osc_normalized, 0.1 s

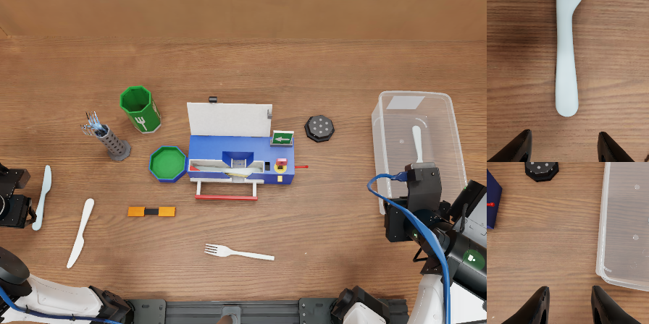R 209 -318 213, 56 5 -83, 8 -100 0, 29. L 216 491 66, 0 0 -100, -3 -100 0, 45. Camera 53 -32 861, 35 1 -94, -1 -100 -1

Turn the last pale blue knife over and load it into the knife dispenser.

[0.000, 0.000, 0.000, 0.000, 0.000, 0.000, 0.36, -0.004, 0.002, -0.058, 0.003, -0.003, -0.001, 0.04]
